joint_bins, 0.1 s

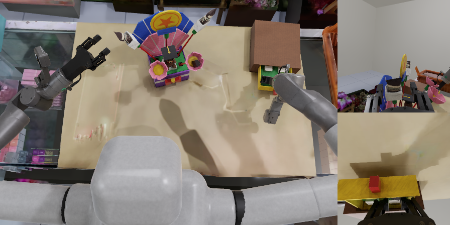R joints -35 109 19 -109 -49 -29 33, 454 -399 50, 49 -6 -87, 12 99 0, 19. L joints -90 87 108 -116 -100 -26 -31, 445 166 292, 56 -77 29, -83 -54 16, 52. Camera 2 -45 1040, 31 1 -95, 2 -100 -1

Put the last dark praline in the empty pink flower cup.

134 126 128 128 130 122 130 25 128 128 128 128 128 128 128 185
